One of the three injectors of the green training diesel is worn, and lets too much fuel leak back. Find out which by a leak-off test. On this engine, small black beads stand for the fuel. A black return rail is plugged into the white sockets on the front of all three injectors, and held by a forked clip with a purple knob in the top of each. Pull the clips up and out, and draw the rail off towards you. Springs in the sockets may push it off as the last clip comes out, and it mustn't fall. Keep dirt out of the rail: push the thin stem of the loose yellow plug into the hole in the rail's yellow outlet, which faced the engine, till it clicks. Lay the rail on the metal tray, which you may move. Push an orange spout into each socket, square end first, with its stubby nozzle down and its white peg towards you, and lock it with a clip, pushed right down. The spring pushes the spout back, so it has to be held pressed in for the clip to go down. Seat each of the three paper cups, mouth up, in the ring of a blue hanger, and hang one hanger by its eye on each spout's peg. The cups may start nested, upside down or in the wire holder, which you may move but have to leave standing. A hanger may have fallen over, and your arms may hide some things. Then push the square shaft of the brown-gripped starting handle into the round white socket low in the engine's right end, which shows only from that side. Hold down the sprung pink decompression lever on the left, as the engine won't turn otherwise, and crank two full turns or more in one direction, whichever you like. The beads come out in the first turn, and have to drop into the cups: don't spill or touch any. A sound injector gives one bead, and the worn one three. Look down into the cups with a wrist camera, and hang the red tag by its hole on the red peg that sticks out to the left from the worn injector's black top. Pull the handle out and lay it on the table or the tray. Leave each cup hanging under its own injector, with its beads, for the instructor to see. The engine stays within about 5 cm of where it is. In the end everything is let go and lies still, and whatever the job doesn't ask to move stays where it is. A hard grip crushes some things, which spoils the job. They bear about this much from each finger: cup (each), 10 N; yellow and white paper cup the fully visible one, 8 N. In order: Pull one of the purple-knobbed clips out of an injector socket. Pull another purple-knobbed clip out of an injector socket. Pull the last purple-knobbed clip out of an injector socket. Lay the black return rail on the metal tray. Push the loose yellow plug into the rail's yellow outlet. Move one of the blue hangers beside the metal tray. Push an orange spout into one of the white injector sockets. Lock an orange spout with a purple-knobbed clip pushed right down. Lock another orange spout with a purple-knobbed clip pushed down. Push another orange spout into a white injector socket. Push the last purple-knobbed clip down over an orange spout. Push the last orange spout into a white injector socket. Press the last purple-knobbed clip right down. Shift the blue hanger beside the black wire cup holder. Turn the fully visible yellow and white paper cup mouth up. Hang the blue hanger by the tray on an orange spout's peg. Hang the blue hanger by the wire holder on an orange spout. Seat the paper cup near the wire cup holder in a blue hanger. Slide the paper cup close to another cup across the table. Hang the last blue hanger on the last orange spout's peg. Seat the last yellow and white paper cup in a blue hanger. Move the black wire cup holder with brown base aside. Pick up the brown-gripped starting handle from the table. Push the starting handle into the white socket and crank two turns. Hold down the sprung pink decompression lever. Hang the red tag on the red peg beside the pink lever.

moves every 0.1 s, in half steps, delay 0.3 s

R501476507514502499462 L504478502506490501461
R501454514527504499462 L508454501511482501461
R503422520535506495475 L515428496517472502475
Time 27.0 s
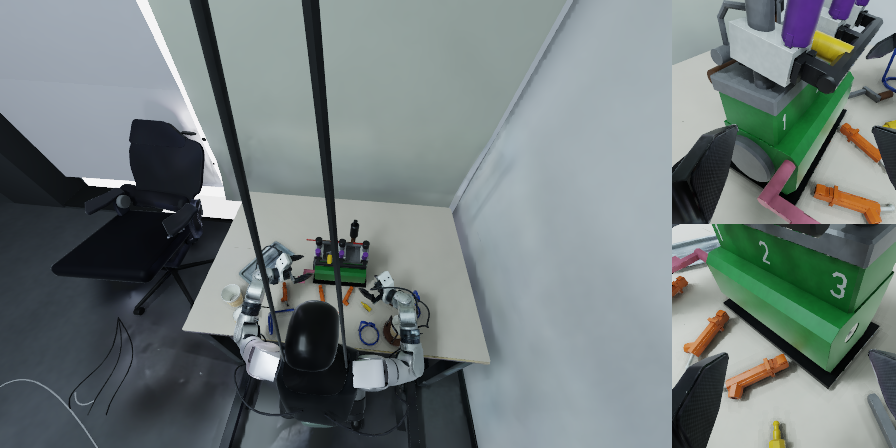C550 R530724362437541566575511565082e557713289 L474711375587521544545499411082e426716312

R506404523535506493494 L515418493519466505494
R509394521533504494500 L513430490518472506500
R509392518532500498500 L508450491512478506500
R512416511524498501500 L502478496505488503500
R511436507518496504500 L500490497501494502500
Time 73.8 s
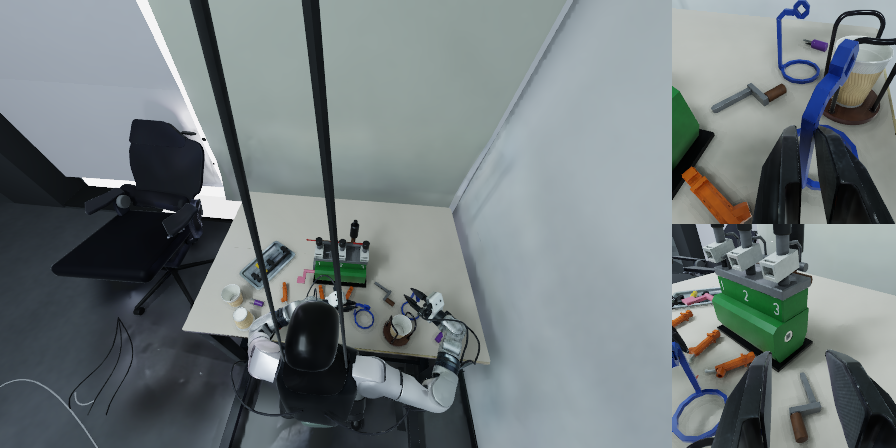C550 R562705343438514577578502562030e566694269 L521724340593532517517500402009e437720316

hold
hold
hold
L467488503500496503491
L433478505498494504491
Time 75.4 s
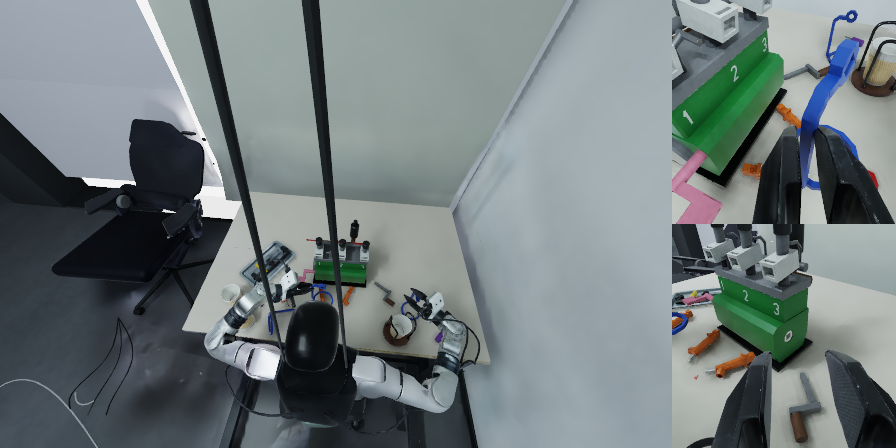C550 R562705343438514577578502562030e566694269 L478706352588535532534500406009e411702303

L403490613527466505491
L410526612526462507491
L418550609527458509491
L434582593518452506491
L448598579507448502491
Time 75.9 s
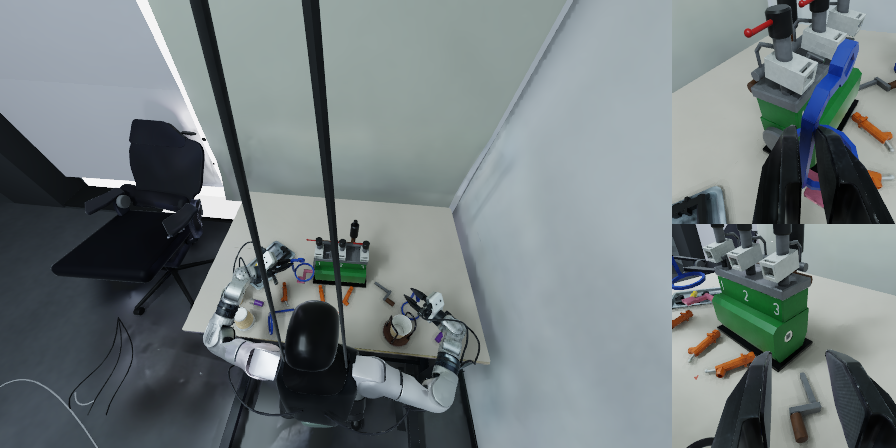C550 R562705343438514577578502562030e566694269 L457699375579525556554516417009e412702305

L480604552484450492491
L499602534468452485491
L514578514462466484491
L519550505466478483491
L510540500478488492491
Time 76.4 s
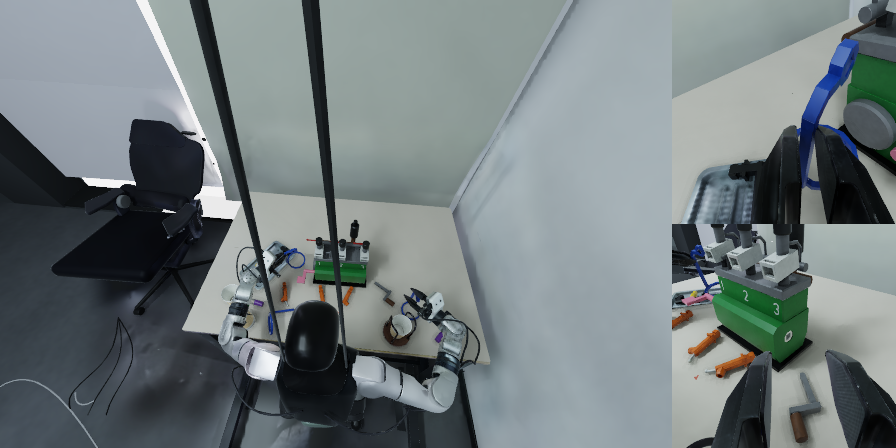C550 R562705343438514577578502562030e566694269 L450717390558523578577515439009e418710308

L504540499490496497491
L497544500
L494548502
L496532501
L496518501
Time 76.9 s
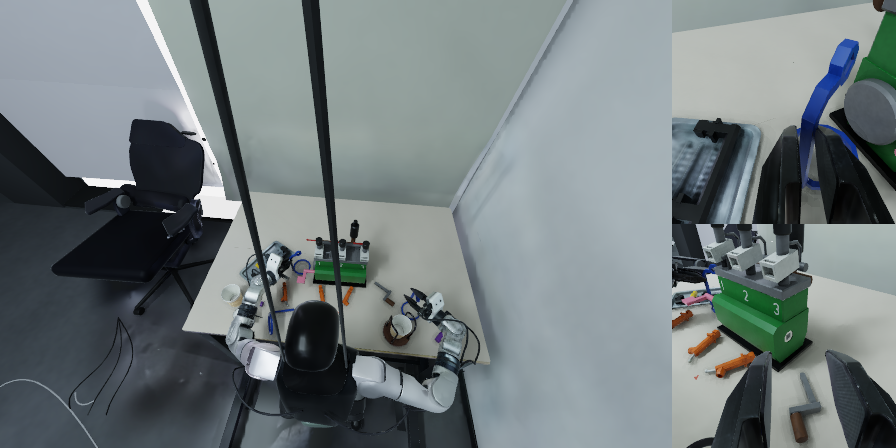C550 R562705343438514577578502562030e566694269 L453729391550532581585498448009e422715308

L496508498500500503519
L496508498498500501519
L496506498498500501515
L497506500
L497504500
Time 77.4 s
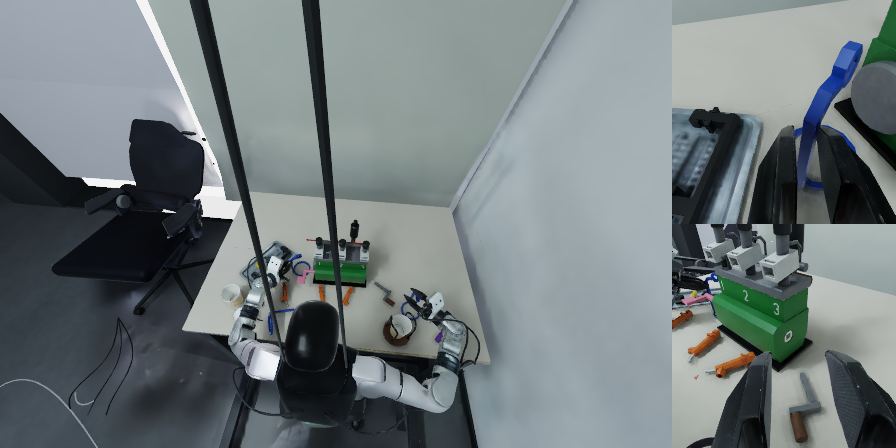C550 R562705343438514577578502562030e566694269 L453732391550531581585498448025e423716308

L497504500
hold
hold
hold
hold
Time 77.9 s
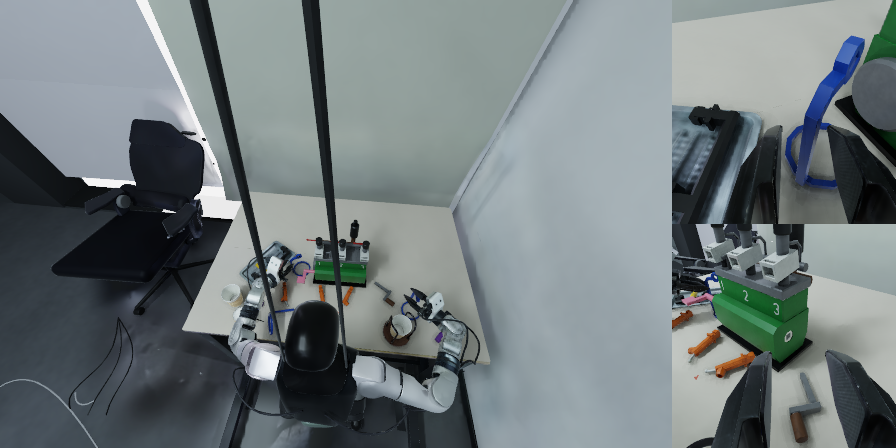C550 R562705343438514577578502562030e566693270 L452733391550532581585498448027e422716307

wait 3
R499502531487508487500 L490488485
R501504563476516476500 L482474471
R499514582463520463500 L476472457499504511500
R506528582458522460500 L477478455495510522500
R506550569455526456500 L477504452485520540500
R509564559458530454500 L479524451476528550500
R498594542465536449500 L479536451469536558513
R484592538477536445500 L480542449466538560513
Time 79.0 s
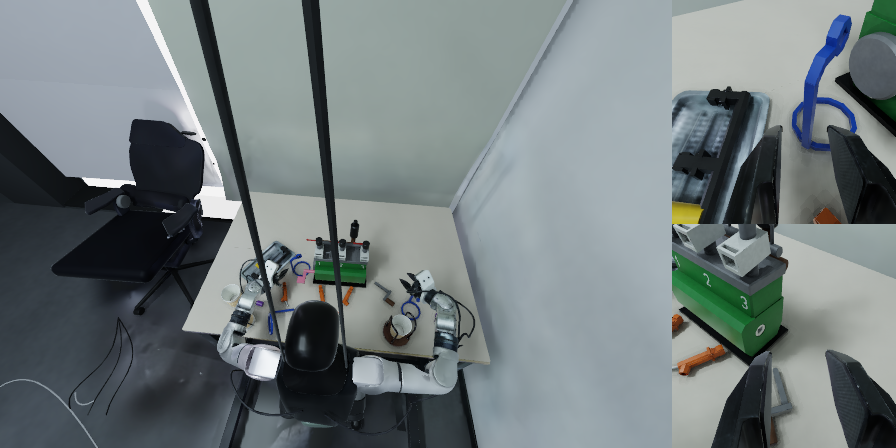C550 R561703361454542578584491554030e567686281 L446731382548543576582508443027e416711303

R468590520487534452508 L477538452466540560508
R458572515501534459508 L476540450466542560500
R454560506509534470505 L472536451467544562500
R444550503514532479500 L467536449467544562500
R440544499516536488500 L463532450470544562500
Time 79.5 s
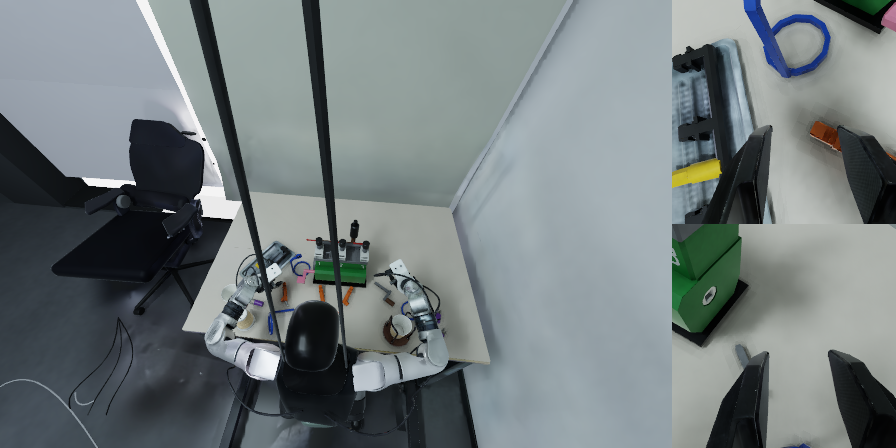C550 R556721369493563577588468534037e564691292 L443738372541577548552524418040e412699306

R438540496517538492500 L460530450473544562500
R429542490515542503500 L457522450477546564500
R427538489516548510500 L457516452480546565500
R416540485510550525500 L449510451480544565500
R412536486505554535500 L444504455481542566500
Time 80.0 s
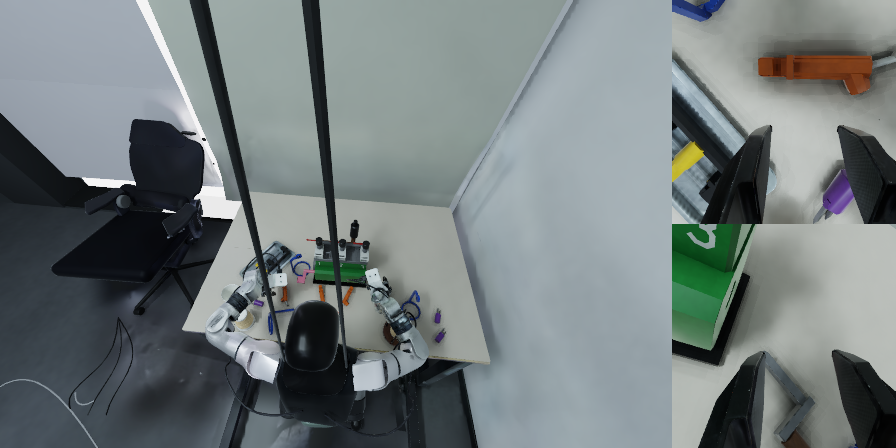C550 R541733368520555581592460505038e554709298 L437744361513597520509519402040e412693310

R415532486498556545500e373558511 L447500463484534554500
R416528487491554550500e374540508 L459496474489526541500
R440518492491542543500 L474496487495512522500
R458508495492530532500 L489496499499504511500
R471496502498514517500 L497496505
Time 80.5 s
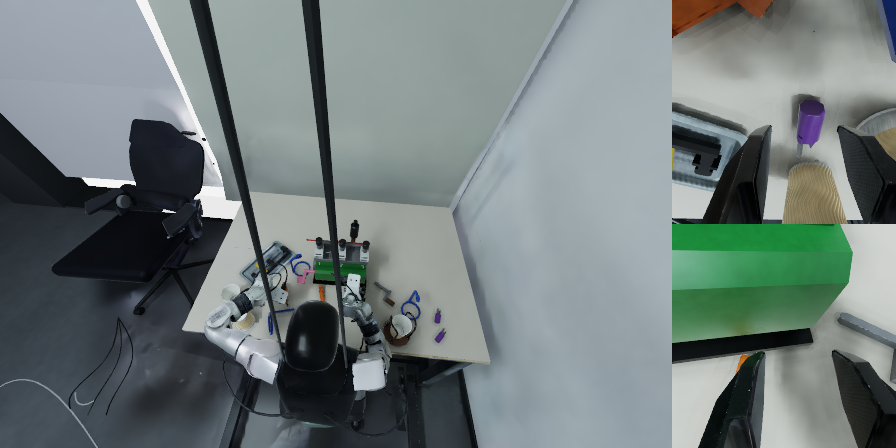C550 R523741365533562571594485470038e535724301 L428745352478597508475502403040e413690311

R474492505502502509500 L498496507e501490504
R478488507504496502500 L499498506e502490503
R478488507506494501500
R478488505506494501500
R478486505504492499500
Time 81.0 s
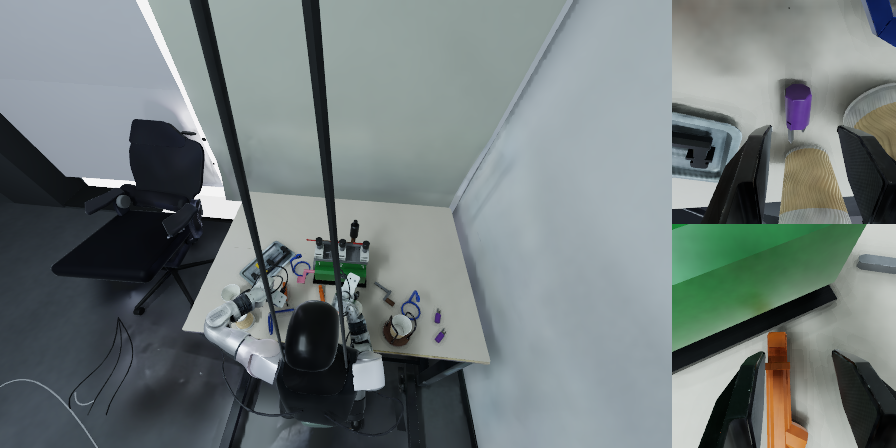C550 R518745363535572560587498451038e523726301 L426744351470595508471499404040e413689311

R484488505504494499500 L501498504
R488492504 L501498504
R493496501
R496498501
hold
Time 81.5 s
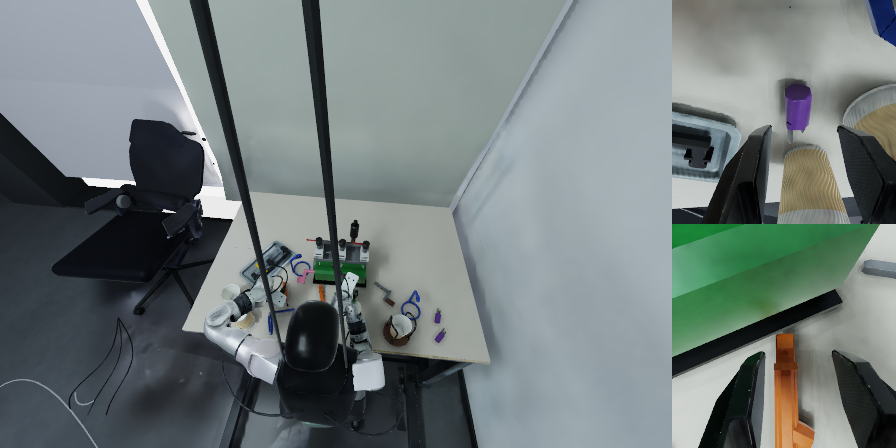C550 R517743364534571562588499453038e523726301 L426745351470595508472499404040e413688311

hold
hold
hold
R496512495489500506500 L497514502502498499500
R493524491477502513500 L493528508502496499500
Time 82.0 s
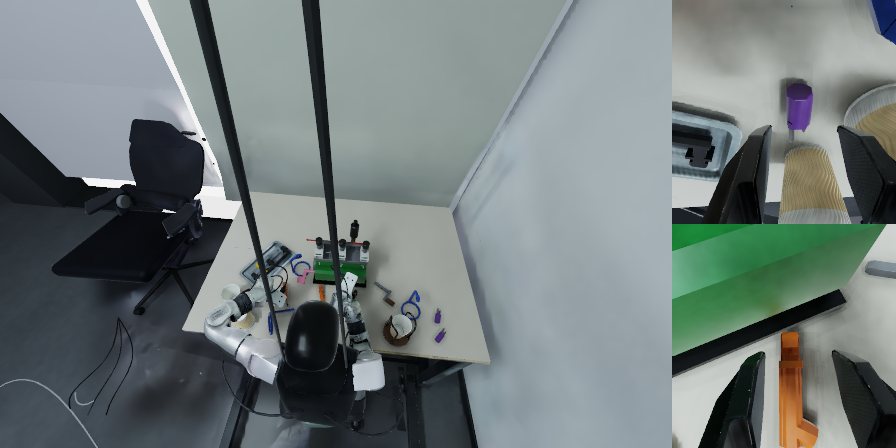C550 R516743364534570562588499453038e522726302 L426745351470595508472499404040e413688312

R489536486473502514500 L489538506500494500500
R489542483474500513500 L487538506
R489544480485500507500e479508486 L487536503
R489544480491500505500e477512477 L487536503
R496530485 L490524500
R505512496 L492510499
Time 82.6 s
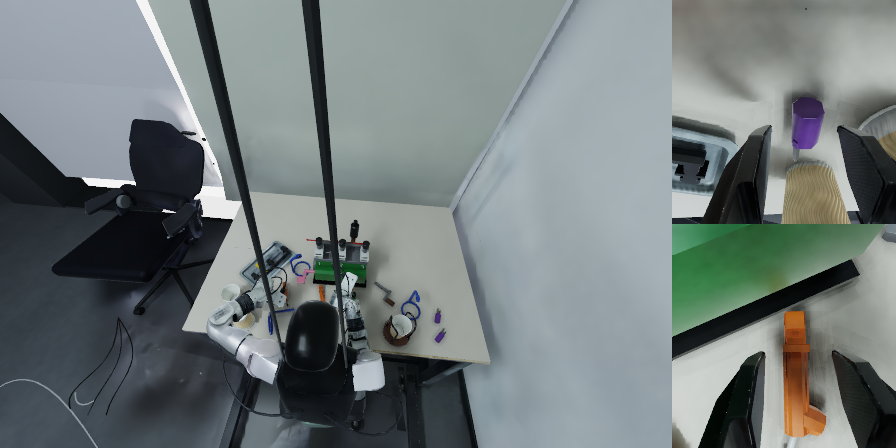C550 R514749362528581552588500452038e520726302 L424752352471595507475500403040e414691313

R502504499 L496502498
R500504497
R500504497499498498462 L496502498500500503460
R500504497499498498462 L496502498500500503460
R500504497499498498476 L496500498500500503474
